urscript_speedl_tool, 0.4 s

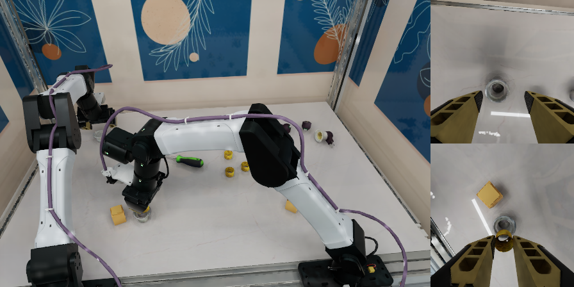R -193 608 490, -25 97 8, 31 0 95, 26. L -411 616 842, -4 92 38, 99 -2 17, 67. Camera 676, 0 64 77, 100 0 0

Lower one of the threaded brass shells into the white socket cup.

speedl(in_tool([-0.001, -0.002, 0.001, -0.01, 0.00, 0.00]), a=5) # right
rq_move(195) # right
speedl(in_tool([0.000, -0.002, 0.000, 0.00, 0.00, -0.01]), a=5) # left
rq_move(69) # left
